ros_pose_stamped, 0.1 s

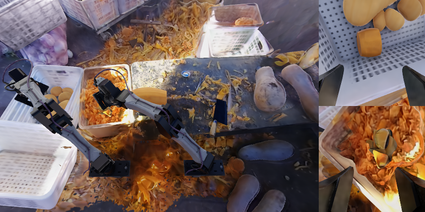R 352 300 359, 42 68 -60, 76 -62 -17, 61. L 380 684 355, 25 53 -81, 94 -32 9, 87. Camera -148 -10 1193, 49 -1 -87, -1 -100 0
right_pose: {position: {x: 0.3523, y: 0.3005, z: 0.3589}, orientation: {x: -0.825, y: -0.348, z: -0.363, w: 0.258}}
right_gripper: {position: 0.0608}
left_pose: {position: {x: 0.3795, y: 0.6836, z: 0.3552}, orientation: {x: -0.764, y: -0.568, z: -0.272, w: 0.142}}
left_gripper: {position: 0.0867}

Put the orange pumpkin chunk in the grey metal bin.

right_pose: {position: {x: 0.3458, y: 0.2906, z: 0.3628}, orientation: {x: -0.833, y: -0.352, z: -0.350, w: 0.247}}
right_gripper: {position: 0.0615}
left_pose: {position: {x: 0.3794, y: 0.6839, z: 0.3551}, orientation: {x: -0.764, y: -0.568, z: -0.272, w: 0.143}}
left_gripper: {position: 0.0870}
